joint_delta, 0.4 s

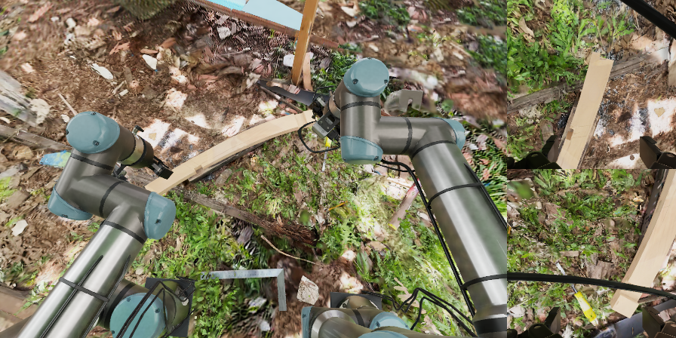R joints 91 -86 103 -120 -91 44, 559 -160 288, 22 -1 -97, 65 74 14, 87. L joints 73 -110 125 -117 -86 19, 410 339 276, 21 1 -98, 57 81 13, 88. Camera 148 34 975, 35 3 -94, 7 -100 0

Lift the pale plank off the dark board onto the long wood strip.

R570715341511528769500 L482606529437509626500
